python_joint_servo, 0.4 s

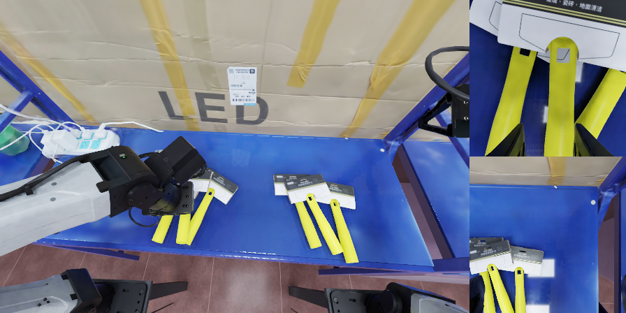R joints -12 77 98 -83 -6 -11, 278 -348 306, 49 1 -87, 1 -100 0, 98. L joints -43 82 53 -53 -9 -47, 209 152 71, 21 2 -98, 9 -100 0, 36. Camera 55 1 550, 52 3 -85, 3 -100 -1
right.servo_j([-0.209, 1.336, 1.717, -1.448, -0.111, -0.187])
right.gripper.move(0.098)
left.servo_j([-0.748, 1.438, 0.931, -0.928, -0.157, -0.829])
left.gripper.move(0.036)

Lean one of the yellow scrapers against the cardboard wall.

left.servo_j([-0.691, 1.531, 0.918, -0.877, -0.023, -0.735])
left.gripper.move(0.035)
